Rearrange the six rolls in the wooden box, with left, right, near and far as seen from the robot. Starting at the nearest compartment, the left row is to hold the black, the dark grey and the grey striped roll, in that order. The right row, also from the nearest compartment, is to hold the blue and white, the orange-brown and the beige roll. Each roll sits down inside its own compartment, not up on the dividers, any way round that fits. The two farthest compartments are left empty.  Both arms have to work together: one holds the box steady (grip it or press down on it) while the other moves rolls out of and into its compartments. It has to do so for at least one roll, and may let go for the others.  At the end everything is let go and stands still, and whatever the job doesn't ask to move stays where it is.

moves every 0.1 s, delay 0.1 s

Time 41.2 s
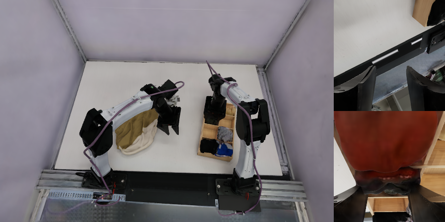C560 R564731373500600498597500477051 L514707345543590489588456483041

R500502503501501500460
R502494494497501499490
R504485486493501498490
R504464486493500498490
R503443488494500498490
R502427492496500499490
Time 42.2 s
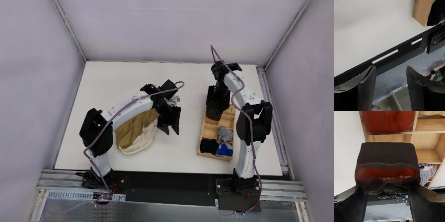C560 R564712373501600497597499477051 L514707345543590489588456483041

R490483452
R489489463503501501490
R489496469504502501490
R490495479505502502490
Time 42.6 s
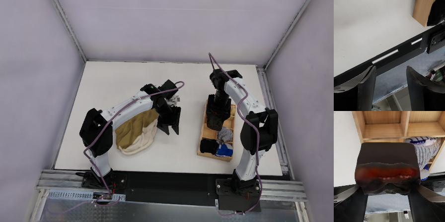C560 R563711357502600491597496478051 L514707345543590489588456483041

R491497490507501502490
R493499496506501502490
R494501497505501502490
R495499498505501502490
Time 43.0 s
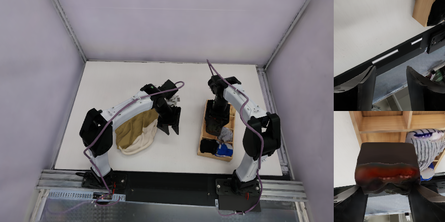C560 R562714354502600493597496477051 L514707345543590489588456483041

R494498498505501502490
R494497497505500502490
R494496497505500502490
R495495497505500502490
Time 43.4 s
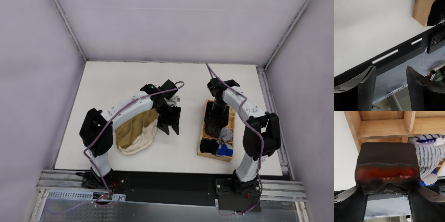C560 R561717354502600493597496477051 L514707345543590489588456483041

R495492498504500502490
R495489499504500502490
R495488499504500502490
R495487498504500501490
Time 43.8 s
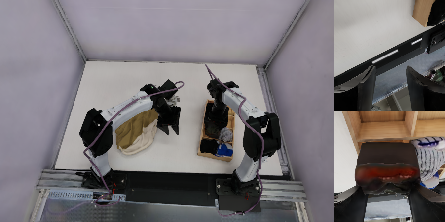C560 R561719354502600494597497477051 L514707345543590489588456483041

R495487497503500501490
R496488497503500501490
R498492498
R500496498
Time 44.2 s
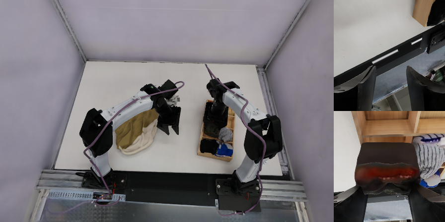C560 R560716354501600498597499477051 L514707345543590489588456483041

R501499498
hold
hold
hold
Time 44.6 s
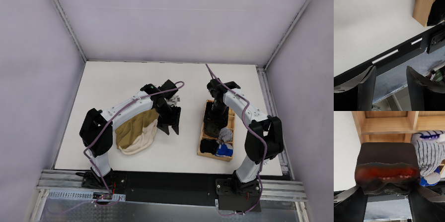C560 R560716353501600497597498477051 L514707345543590489588456483041

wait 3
R498504503
R498508505502500501490
R497512506
R497517507
R498526505
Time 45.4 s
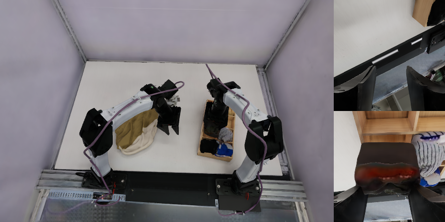C560 R560716354500600499597499477051 L514707345543590489588456483041

R498535503
R499539501
R499540501
R499531501
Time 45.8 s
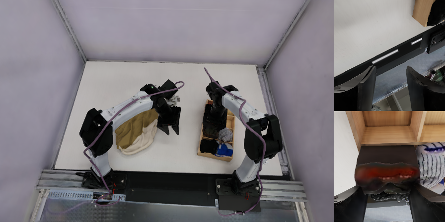C560 R560723354501600498597499477051 L514707345543590489588456483041

R499523501500500500490
R499516501500500500514
R499514500499500500511
R500513498498500500511
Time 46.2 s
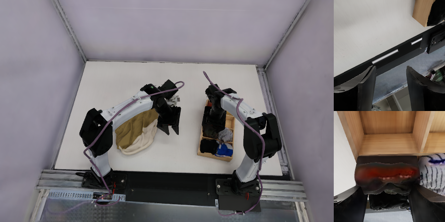C560 R560726355500600500597500477062 L514707345543590489588456483041

R500513497
R500513497
R500513497
R501504494496500499500
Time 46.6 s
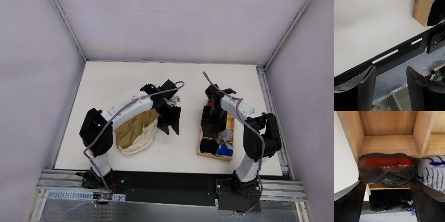C560 R560727354500600499597500477062 L514707345543590489588456483041

R502495491495500499500
R503480489495500498500
R504465487493500498500
R503451490495500499500
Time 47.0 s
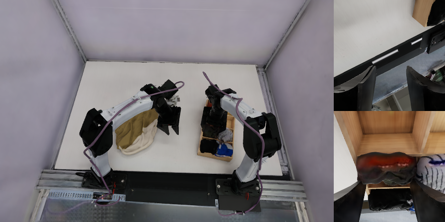C560 R560725352501600496597498477062 L514707345543590489588456483041

R501443494
R516458492
R532473488500500500500
R545485486
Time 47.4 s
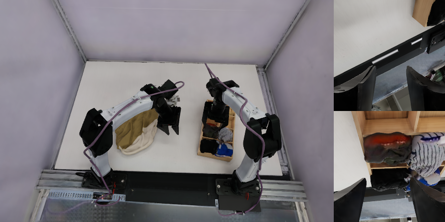C560 R562715353502600495597497476062 L514707345543590489588456483041

R541489488
R532500491502497501509
R523508493503495501509
R521513494503495501507
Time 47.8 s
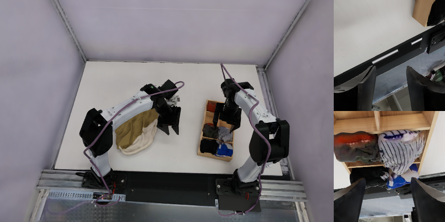C560 R573716350501600493596497474067 L514707345543590489588456483041

R518511500505497501500
R515506505507497501500
R509504506507497501500
R505502506506497501500
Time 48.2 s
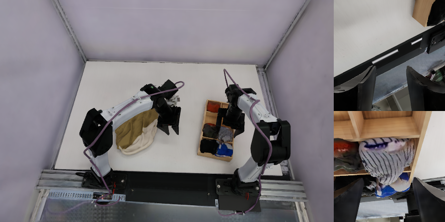C560 R578722348501600492597497475070 L514707345543590489588456483041

R503502505506498501500
R502502504505498501500
R502503503504499501500
R502502504504499501500
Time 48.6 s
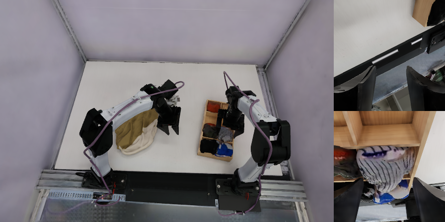C560 R578725348501600494597498476070 L514707345543590489588456483041

R502501504504499500500
R502499503503499500500
R502497502
R502496502
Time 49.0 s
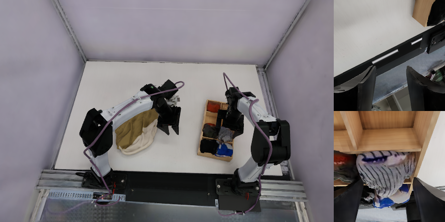C560 R578726349501600495597498476070 L514707345543590489588456483041

R502496501
R502496501
R502496501
R502496501
R502496501
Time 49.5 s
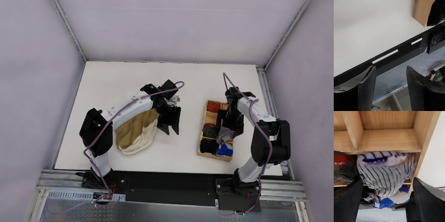C560 R578726349501600496597499477070 L514707345543590489588456483041

R502497501
R501498500
hold
hold
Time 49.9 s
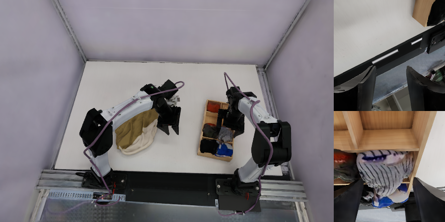C560 R578725349500600497597499477070 L514707345543590489588456483041

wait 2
R501504501501501500500
R501508501
R501508502501501500484
R500506503501501501484
R500506505502500501488
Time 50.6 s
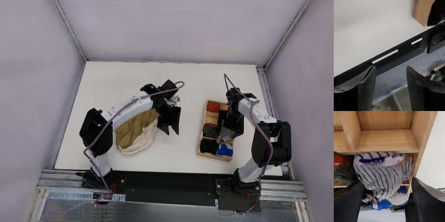C560 R579727349500600497597499477056 L514707345543590489588456483041

R500509505
R499518504
R499526505
R499524505
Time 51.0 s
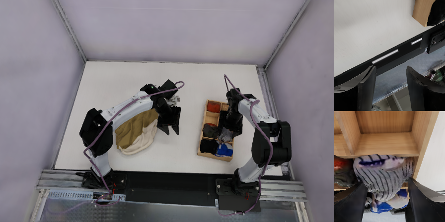C560 R579729349500600499597499477055 L514707345543590489588456483041

R499519505
R500512504
R500507504
R500506504500500500460
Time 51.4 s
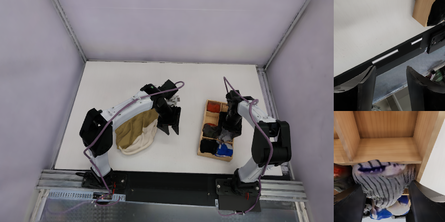C560 R579731349500600500597500477055 L514707345543590489588456483041

R500506504500500500460
R499507504500500500460
R499507504500500500460
R499507504500500500460
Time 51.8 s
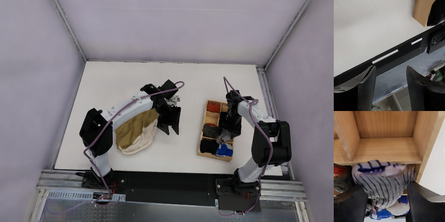C560 R579731349500600500597500477050 L514707345543590489588456483041

R500498497496500500490
R501489490493500500490
R500473490494500500490
R500457490494500500490
R500444492496500500490
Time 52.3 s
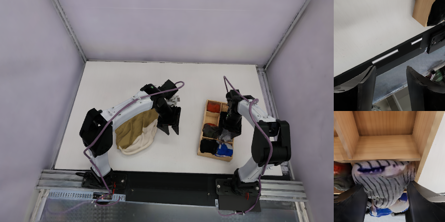C560 R579728348500600496597499477050 L514707345543590489588456483041

R500436493
R500434488497500500490
R501433485496500500490
R493448497496500500490
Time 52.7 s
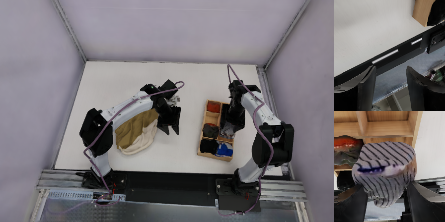C560 R578714351500600498597499477050 L514707345543590489588456483041

R486464508496500500490
R481479515496501500490
R476493521495501500490
R474496524496502500490
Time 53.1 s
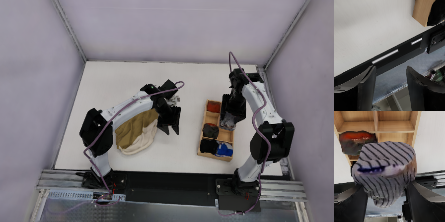C560 R575704358500600498598499478050 L514707345543590489588456483041

R475495525498502500490
R476500526
R479504522
R481507518498502500490
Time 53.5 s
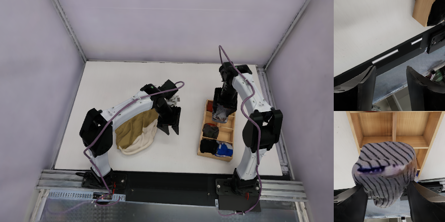C560 R568707369500600499598499478050 L514707345543590489588456483041

R485504511
R490505505
R493505503
R495507501
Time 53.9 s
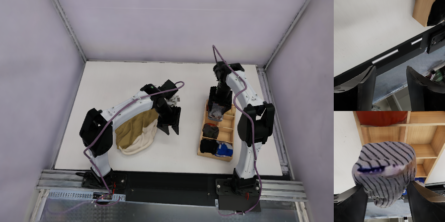C560 R566710373500600497597499478050 L514707345543590489588456483041

R495509498
R496510496
R496508497
R496507497
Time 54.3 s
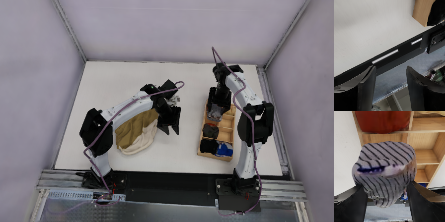C560 R566714373500600498597499477050 L514707345543590489588456483041

R496507497
R496507496
R496504496
R496502495
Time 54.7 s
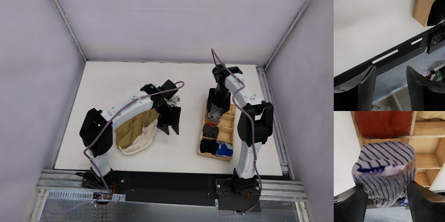C560 R566716373500600499597499477050 L514707345543590489588456483041

R496500495
R496499495
R496499494
R496499494
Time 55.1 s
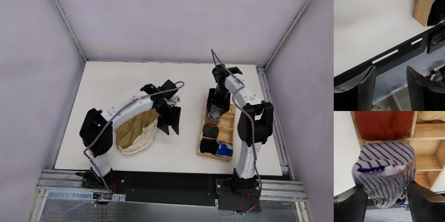C560 R565716374500600499597500477050 L514707345543590489588456483041

R497499494
R498499494
R500499495
R500499496
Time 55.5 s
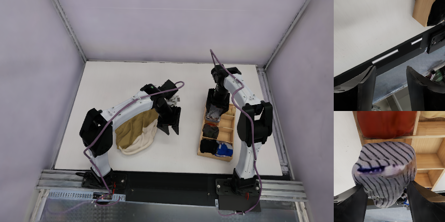C560 R565716373500600498597499477050 L514707345543590489588456483041

R500499497
hold
hold
hold
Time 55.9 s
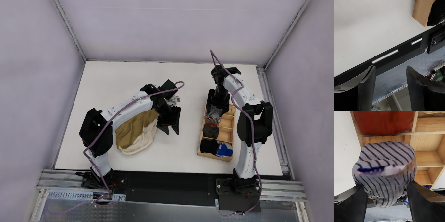C560 R565716372501600497597499476050 L514707345543590489588456483041

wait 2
R498503502
R497507502502500501490
R497512504
R497516505503500501490
R497520507504500501490
R497526508504500501490
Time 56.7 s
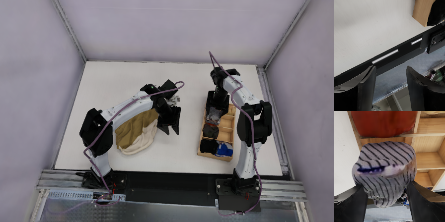C560 R564719372501600496597498477050 L514707345543590489588456483041

R498529506503500501490
R498529506
R498523505
R498516505502500501490
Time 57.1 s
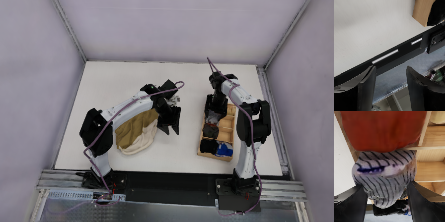C560 R564728371501600496597498477051 L514707345543590489588456483041

R498508506503500501514
R498505506502500501512
R498504505502500501511
R499503504
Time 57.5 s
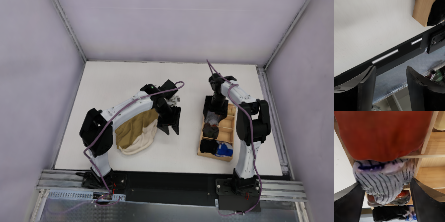C560 R564729371501600497597499477062 L514707345543590489588456483041

R499503504
R499503503
R500496498499500500500
R501489494497500500500
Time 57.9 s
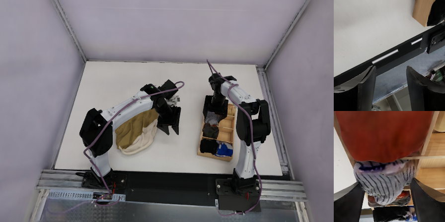C560 R564729372501600497597499477062 L514707345543590489588456483041

R501475491496500499500
R502461488495500499500
R502450492496500499500
R501445492
R506458494498492500500
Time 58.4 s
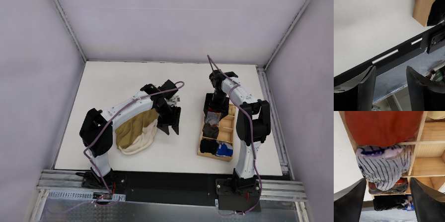C560 R564720372501600495597498477062 L514707345543590489588456483041

R512472496498484500500
R516484498497477500500
R518488502498472500500
R519492507499470500500
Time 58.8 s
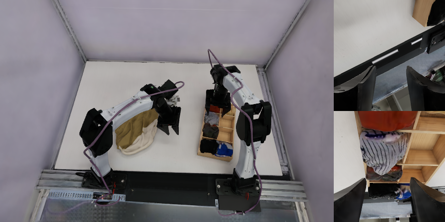C560 R565715372501600494599498490062 L514707345543590489588456483041

R521494508499469500500
R522494509500469500500
R522493510500469500500
R522493510501468500500
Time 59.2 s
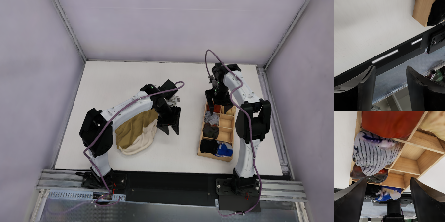C560 R570715374501600494598500520062 L514707345543590489588456483041

R522493512501468500500
R522494512501468500500
R522494513501468500500
R522494513501468500500
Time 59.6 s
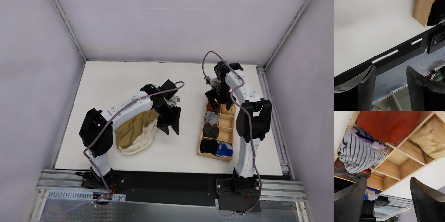C560 R575715377501600495588501547062 L514707345543590489588456483041

R522494514501468500500
R521493515502468500500
R521493515502468500500
R521494514502468500500
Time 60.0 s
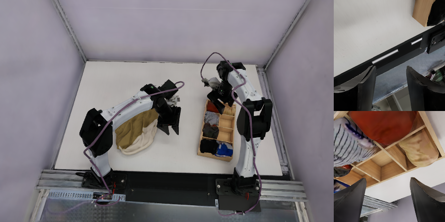C560 R579716380501600496574502567062 L514707345543590489588456483041

R520496515502468500500
R519500515502468501500
R518505515502468501500
R514510512502473500500
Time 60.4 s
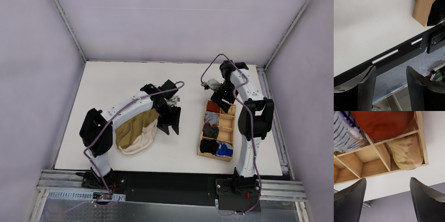C560 R585716384501600498549502587062 L514707345543590489588456483041

R510514507501478500500
R507514503500484499500
R506510504501487500500
R506507504501490500500
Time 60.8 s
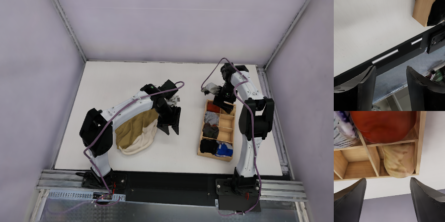C560 R586721385501600497534502594062 L514707345543590489588456483041

R505506503501491500500
R505506501501492500500
R505507500500493499500
R505504500500495500500
